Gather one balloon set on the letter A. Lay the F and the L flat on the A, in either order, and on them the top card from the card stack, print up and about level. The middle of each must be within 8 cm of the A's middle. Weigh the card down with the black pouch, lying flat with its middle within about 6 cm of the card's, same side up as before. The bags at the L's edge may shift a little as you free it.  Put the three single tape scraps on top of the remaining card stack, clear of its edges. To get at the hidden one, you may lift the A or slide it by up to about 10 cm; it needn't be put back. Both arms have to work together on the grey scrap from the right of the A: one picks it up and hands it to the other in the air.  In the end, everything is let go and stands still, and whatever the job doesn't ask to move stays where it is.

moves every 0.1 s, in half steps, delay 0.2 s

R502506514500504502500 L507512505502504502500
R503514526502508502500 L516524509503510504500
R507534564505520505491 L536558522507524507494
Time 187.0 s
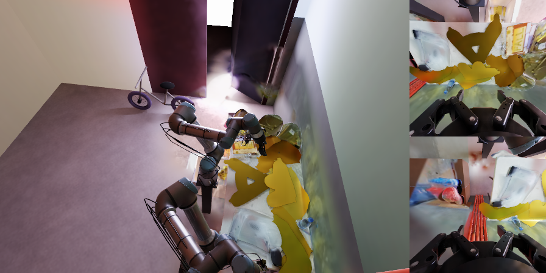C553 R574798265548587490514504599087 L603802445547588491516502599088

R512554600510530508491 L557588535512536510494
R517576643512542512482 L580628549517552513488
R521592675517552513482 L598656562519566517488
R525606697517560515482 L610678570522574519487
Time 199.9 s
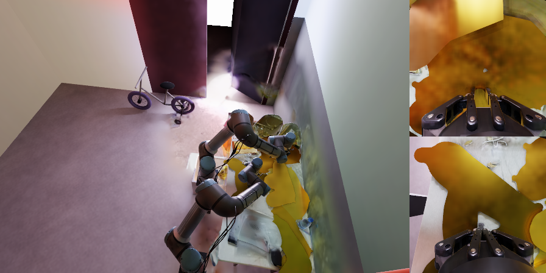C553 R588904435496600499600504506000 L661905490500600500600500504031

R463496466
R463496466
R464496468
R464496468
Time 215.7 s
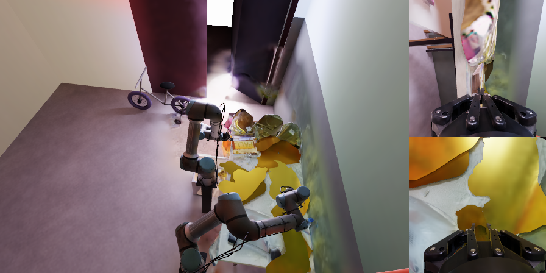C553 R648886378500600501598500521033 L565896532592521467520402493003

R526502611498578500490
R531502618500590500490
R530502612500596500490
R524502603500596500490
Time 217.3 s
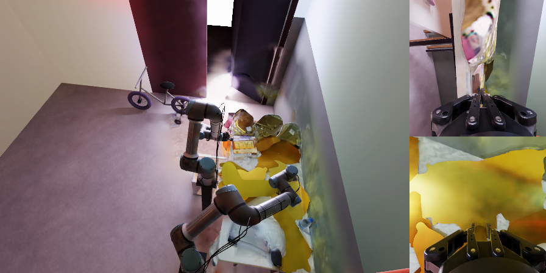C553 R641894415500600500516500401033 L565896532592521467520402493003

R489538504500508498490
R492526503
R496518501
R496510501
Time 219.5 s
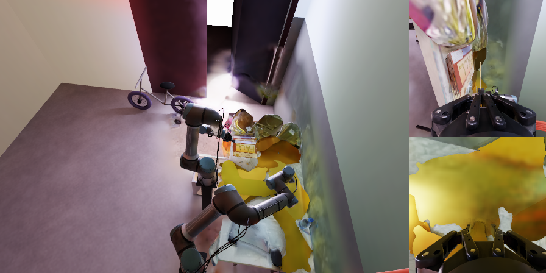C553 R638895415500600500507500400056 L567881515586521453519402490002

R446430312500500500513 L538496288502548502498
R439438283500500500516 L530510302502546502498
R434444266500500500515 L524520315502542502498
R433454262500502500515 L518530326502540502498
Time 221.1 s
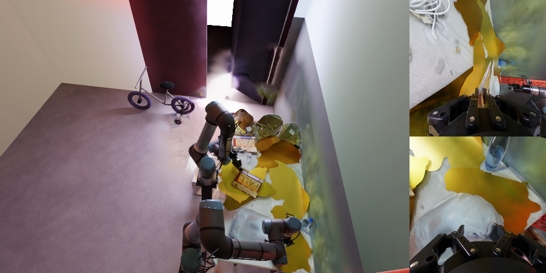C553 R619879326500600500565501424087 L575894455546550427528414458014

R482528316500378498500 L492514514550498530500
R486522352500400498500 L489506518550500532500
R488516386500424500500 L487500521551500534500
R491510428500452500500 L485494527555500535500
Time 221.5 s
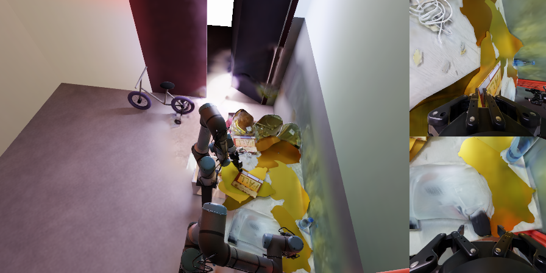C553 R618882304500600501594500467087 L575897456539570440538429441014

R495506458498472500500 L483486531560500538500
R496502478498486500500 L484484537557504533500
R498502490498494500500 L487484543552510529500
R499500494 L493486564554528527500
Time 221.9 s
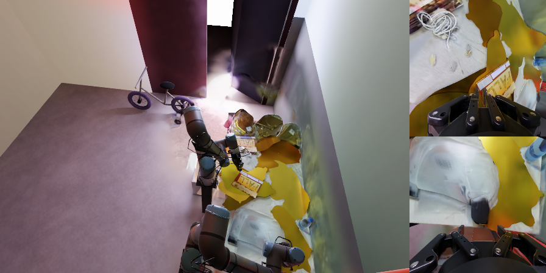C553 R617884293500600501600500491087 L573897459526587457547450428014

L501488585556544527500
L507490596557554526506
L510490602556560527506
L509492586547552522506
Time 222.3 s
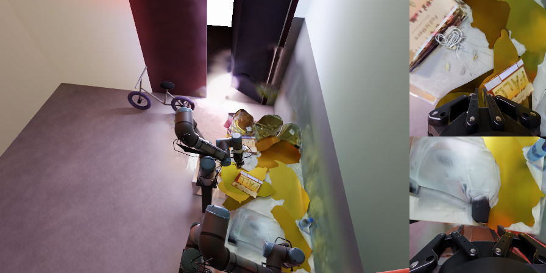C553 R616884292500600500600500493087 L572896466512596477545474414014

L508494570536542518506
L506494546524528512500
L503496528514516508500
L502498514507508505500
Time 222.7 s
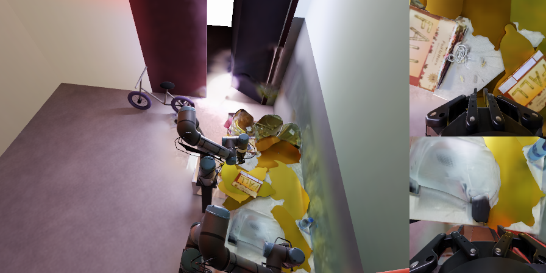C553 R616884292500600500600500493087 L573895477500600495526496404020

L501498506
hold
hold
hold
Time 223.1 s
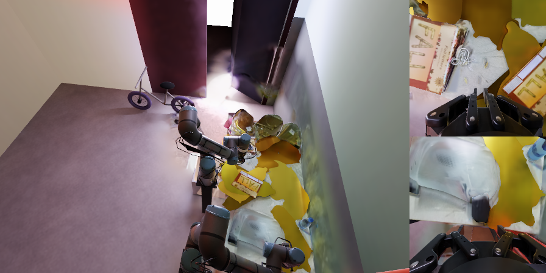C553 R616884292500600500600500493087 L573895479497600500521500402020

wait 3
R500508512 L509508503
R502516524 L515516505
R507538554500498500500 L528532509
R510556577 L537546512
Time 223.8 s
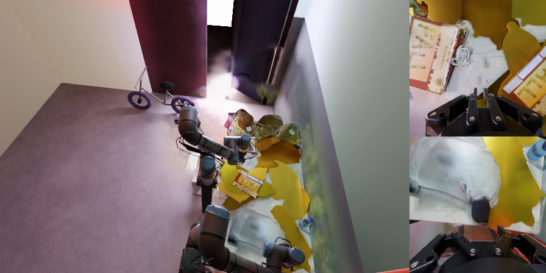C553 R616884292500600500600500493087 L574895479497600500521501402020

R509578576 L532550511
R508592566 L524548508
R506586544 L515538505
R503576526 L507528503
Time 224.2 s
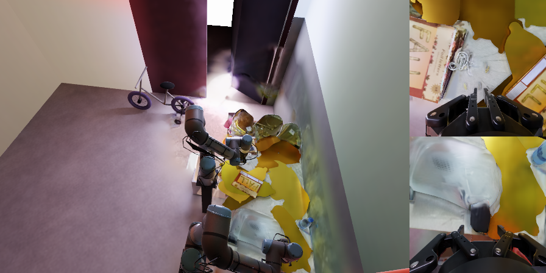C553 R617890300500600500600500494087 L577900480497600500521501402020

R500552514 L502518502
R499534506 L500512502
R500518502 L498506500
R500510500 L498504500
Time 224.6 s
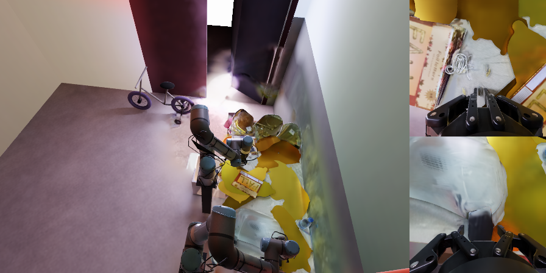C553 R618899304500600500600500494087 L579903481497600500521501402020

R500506500
hold
hold
hold
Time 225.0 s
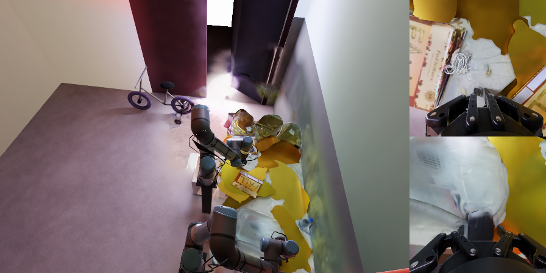C553 R618901304500600500600500494087 L579904481497600500521501402020

L500502500
hold
hold
hold
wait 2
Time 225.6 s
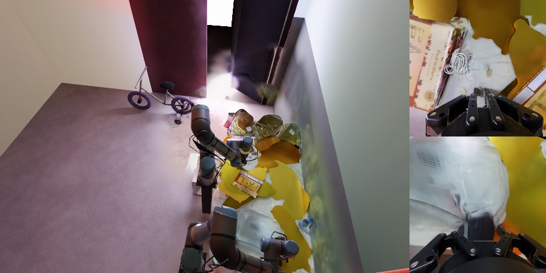C553 R618901304500600500600500494087 L579904481497600500521501402020

hold
R500496500500500500460 L500500500500500500480
R500494500500500500460 L500500500500500500480
R500494500500500500460 L500500500500500500480
R502494500
R502494500500500498460 L500500500500500500495
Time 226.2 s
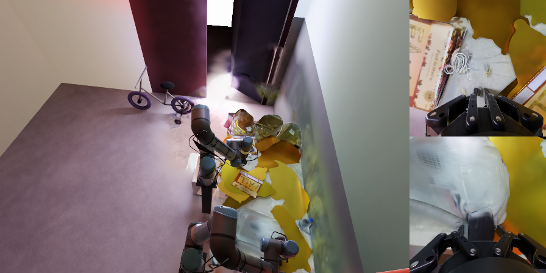C553 R618901304499600500600501494080 L579904481497600500521501402013

R502494500500500498460 L500500500500500500495
R502494500500500498460 L500500500500500500495
R502496500500500498460
hold
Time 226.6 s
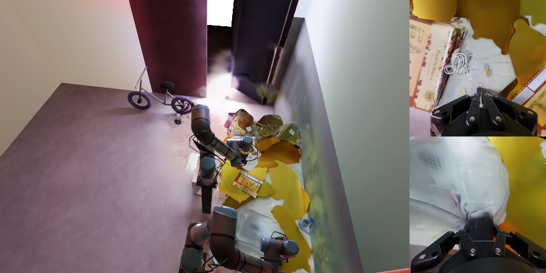C553 R618900304500600500600500494066 L579904481497600500521501402006

hold
hold
hold
hold
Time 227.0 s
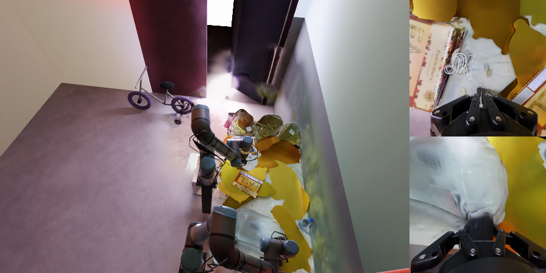C553 R618900304501600500600499494066 L579904481497600500521501402006

R500486500 L500484500
R500472500 L500470500
R499438504 L501440508
R498408511 L502416514
R489406543 L501418553502490500495
R483412574 L502428589502480502495
R468436628 L502448638504470501495
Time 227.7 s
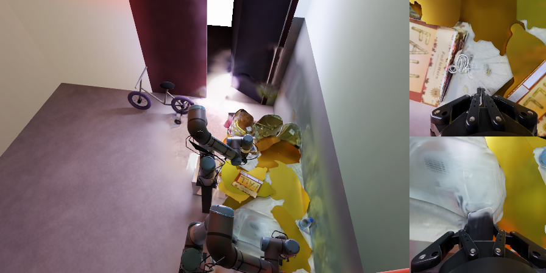C553 R618894305500600500600500494066 L579899482497600500521501402006

R459460670 L501466675505462503495
R449476704 L500480685505458503500
R445488725 L499490687505458503500
R440494736 L499508655503466504500
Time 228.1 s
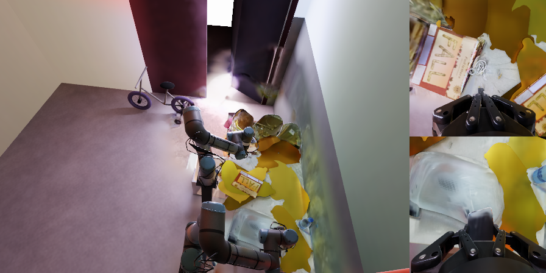C553 R614886318500600500600500494066 L579892496496600501532502405000

R500500500 L500500500500500500500
R500500500 L500500500500500500500
R511502457 L500498476
R504502475 L500496488
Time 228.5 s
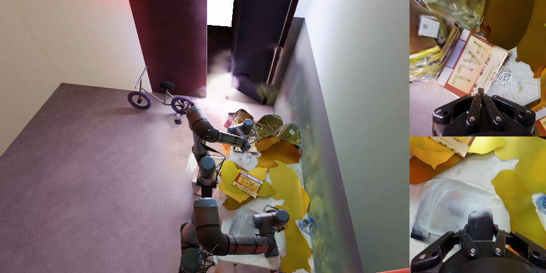C553 R610885339501600500600499494066 L579891512495600501543504410000

R500500490
R501498496
hold
hold
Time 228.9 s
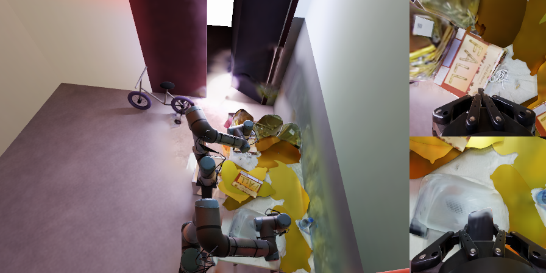C553 R610885335500600500600500494066 L579891509495600501542503409000

hold
R479498585 L496502489500504500500
R455498672 L492504477500506498500
R441500728 L480512445498514498514
R432504756 L470520414497520496511
R430504758 L465524396497526496518
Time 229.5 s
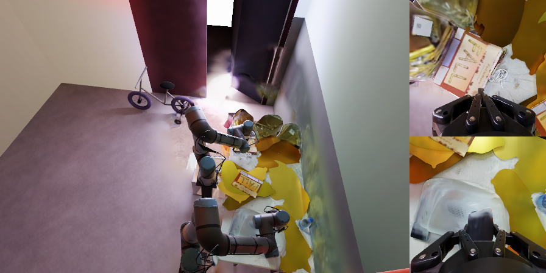C553 R609884343501600500600499494066 L579891508495600501541503409000

R431504754 L462526387497528496518
R433504750 L467522404497524496508
R432504748 L472518424498518498508
R434504747 L481514451498512498500
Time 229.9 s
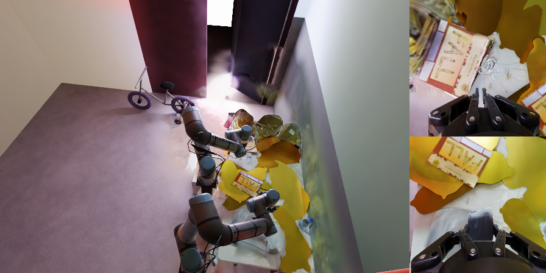C553 R601884373501600500600499494066 L575893497497600501532502405015

R434504745 L487508470500506500500
R437508731 L493506485
R440510714 L497504492
R450524675 L497502496
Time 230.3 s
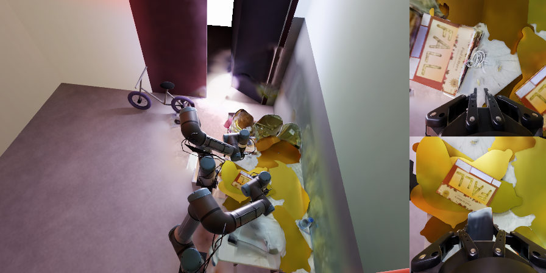C553 R594884403501600500600499494066 L573895490497600500526501404020

R460538641
R472560596
R481576562
R490576534
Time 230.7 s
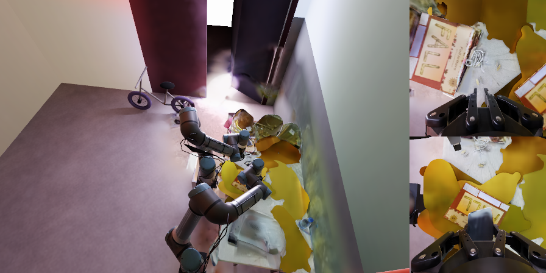C553 R588886425501600500600499494066 L573895489497600500526501403020

R493572519
R495554509
R494538503
R496524501
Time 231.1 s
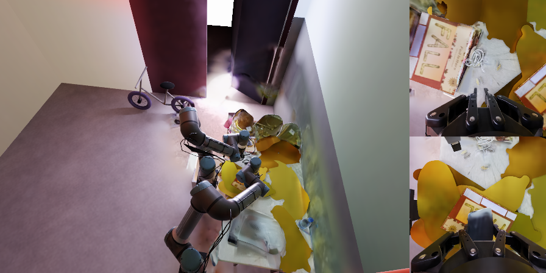C553 R586894431501600500600499494066 L572895489497600501526501403020

R496514501
R498510500
R498508500
R498504500
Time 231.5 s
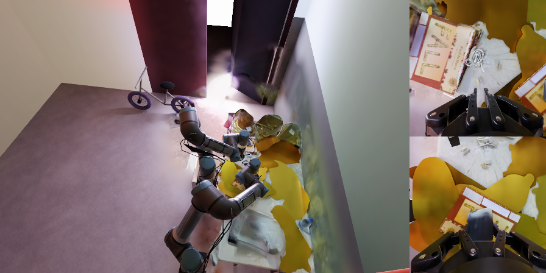C553 R586897431501600500600499494066 L572895489497600501526501403020

hold
hold
hold
hold
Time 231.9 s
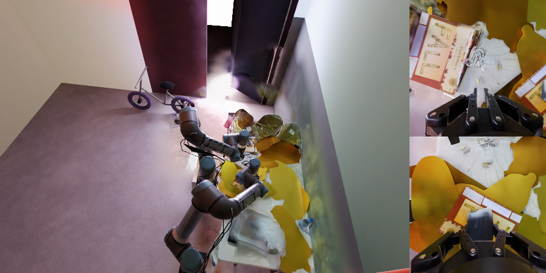C553 R586898431500600500600500494066 L572895489497600501526501403020

R500498500500498500522 L500500502500508500500
R500498500500498500522 L500500502498516500500
R500498500500498500522 L503500504498536500500
R500498500500500500522 L505500505498554500500
R502484500500500500516 L508500509498580498508
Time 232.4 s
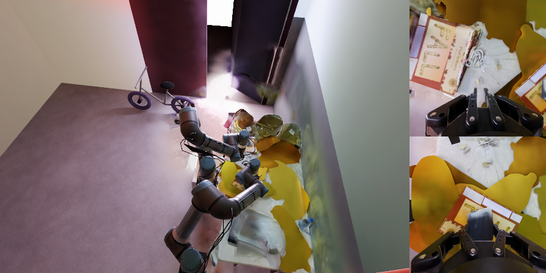C553 R586898431500600500600500494068 L572895489497600500523501403020

R502468500 L510500512498598498508
R503438495 L511500514498614498511
R504412489 L513502514498622500511
R504418457 L513502514498622500508
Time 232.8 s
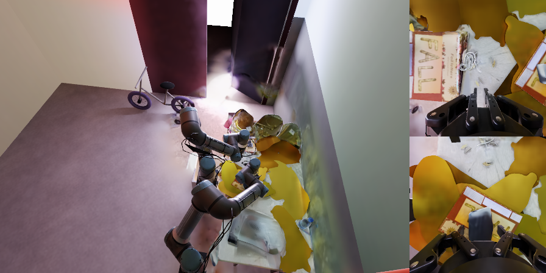C553 R586897431500600499600500494087 L573895490497600500494500400024

R507432426 L511500514498620500507
R509458389 L510500512498606500506
R510482360 L508500511498594500505
R509498366 L506500509498572500500
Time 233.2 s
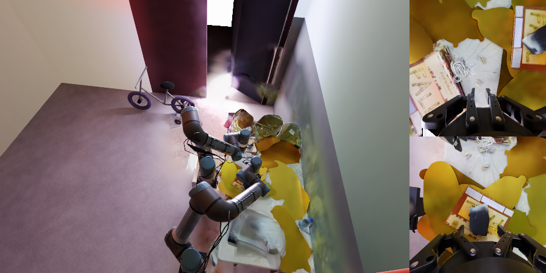C553 R586888427500600499600500495087 L575895492498600500446499416033

R507506379502502500500 L505500507498554500500
R506512395500510502485 L503500504498534500500
R506514408500516502485 L502500502500520500500
R506520406501526504466 L502500502500510500500
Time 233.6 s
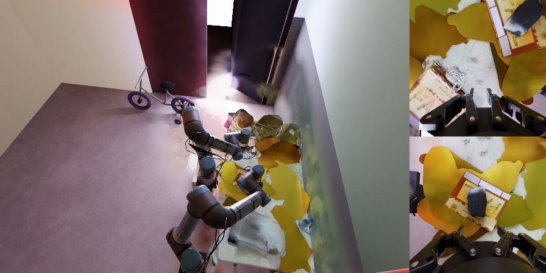C553 R587887411500600499600500494087 L575895493497600500422498438037

R506524399499534504466
R506528395499538506461
R507532391499540506463
R505530402499538506465
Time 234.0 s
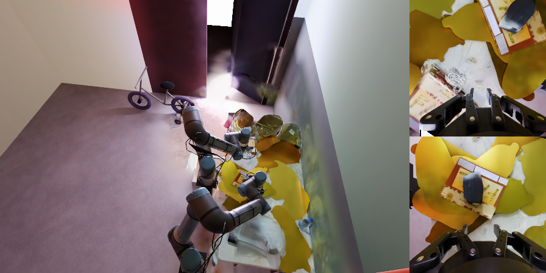C553 R588889400498600499599501485065 L576895493497600500418498443037

R505528412499534504471
R504522430500528502481
R503516449500520502485
R502510467500514502500
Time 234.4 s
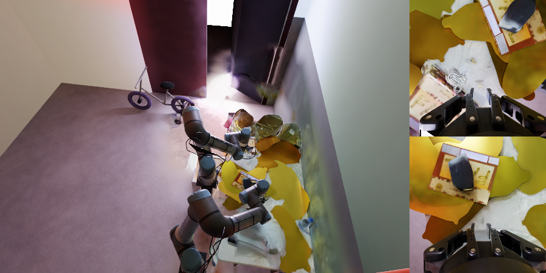C553 R589893387496600499595504470029 L576895493497600500418498443037

R501506482500508500500
R500502490
R501500496
hold
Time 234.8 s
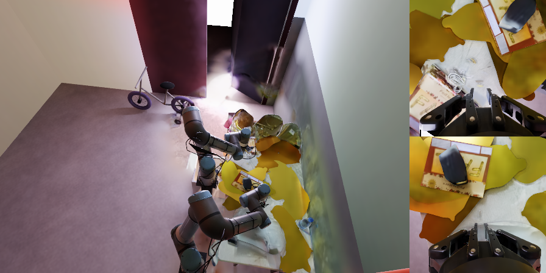C553 R589894383495600499593504464020 L576895493497600500418498443037

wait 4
R501508506500498500500 L503508493
R502518514500496502500 L506518489
R503534526500492502500 L513534481
R505550538500488502500 L518550474
R504552534500490502500 L517552479
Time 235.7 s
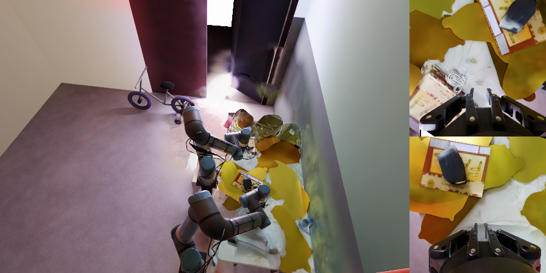C553 R589895383496600499593504464020 L576896493498600500418498443037

R503550526500492500500 L513550483
R501540516 L508538490
R500530510 L503528493
R499520506 L501518496
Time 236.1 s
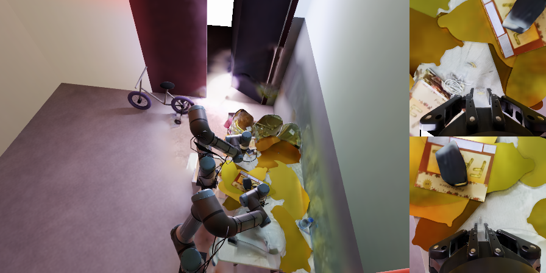C553 R590900386495600499594504467020 L578902490498600500418498443037

R498514502 L500510498
R498510502 L500506498
R498508500
R498506500
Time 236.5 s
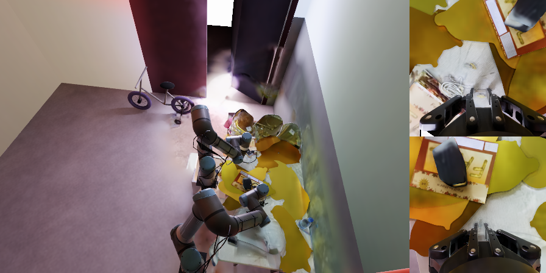C553 R590902387496600499595504468020 L578904490498600500418498443037

R498504500
hold
hold
hold
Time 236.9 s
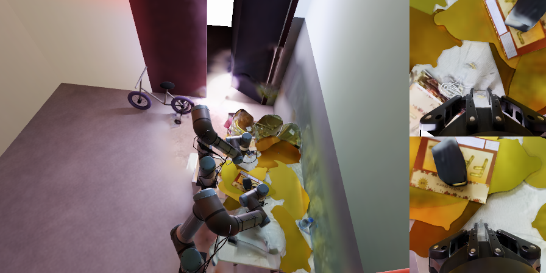C553 R590903387495600499595504468020 L578904489498600500418498443037

hold
hold
L500502502
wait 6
R500498500 L500498500
L500496500
R500496500500500500480 L500496498500500500464
R500496500500500500480 L500496498500500500464
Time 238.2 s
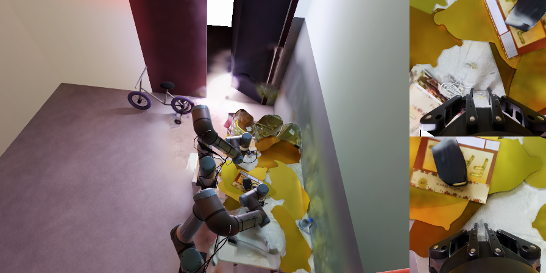C553 R590903387495600499595504468020 L578905490498600500418498443037

R500498500500500500480 L500496498500500500464
hold
R500498500500500500492 L502498500500500500475
R500498500500500500492 L502498500500500500475
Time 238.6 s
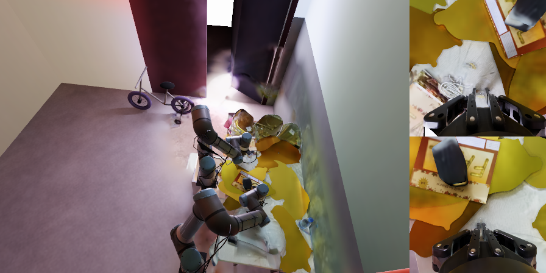C553 R590903387495600499595504468008 L578905490497600500418498443026

R500498500500500500492 L502498500500500500475
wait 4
L500486500
L500472500
L499444506
L500420512
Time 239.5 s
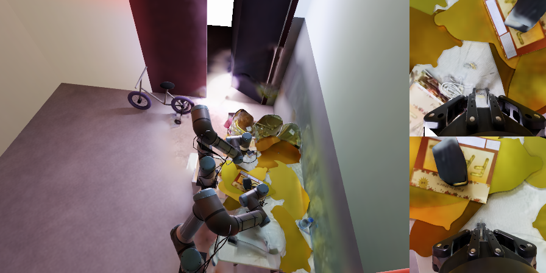C553 R590903387495600499595504468008 L578904489497600500418498443026

L500424524500488500490
L500434535502476500490
L499452565502450502490
L500468591504426501490
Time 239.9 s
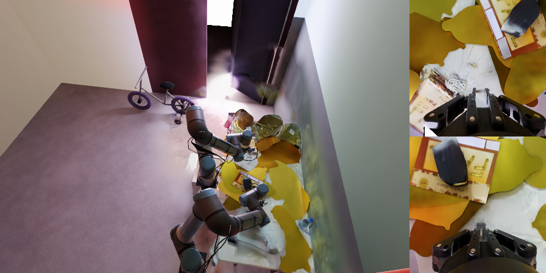C553 R590903387495600499595504468008 L579896491497600500419498442026

L501480620507406503490
L500488640507392503490
L501496634507396503490
L499502622507404503490
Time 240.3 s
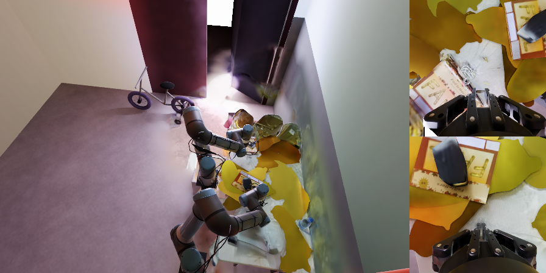C553 R590903387495600499595504468008 L579891500497600501437499422026

L498516594504428501490
L498528571502448502490
L498538547502468502490
L499544529500482500490
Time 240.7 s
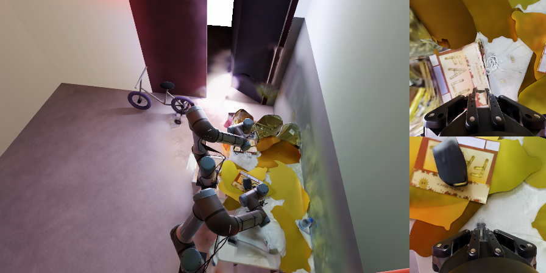C553 R590903387495600499595504468008 L579891515495600502472500404026

L499536516500490500490
L499526508
L497516505
L496510503
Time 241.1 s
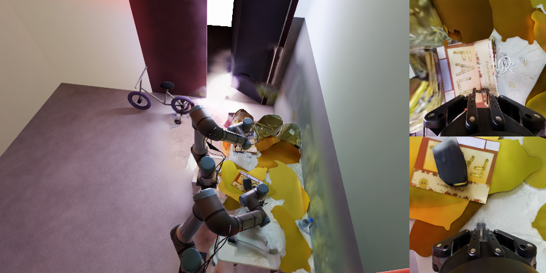C553 R590903387495600499595504468008 L580895519495600502482501402026

L496506501
L498504500
hold
hold
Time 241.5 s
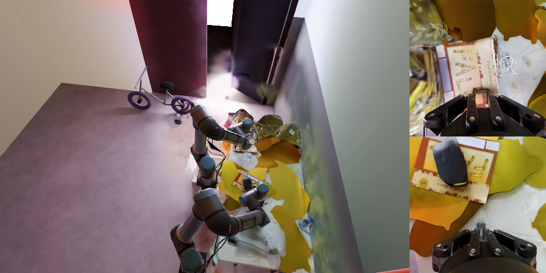C553 R590903387495600499595504468008 L579897519495600502483501402026

hold
L500498500500502500514
L500498500500502500513
L500498500500502500513
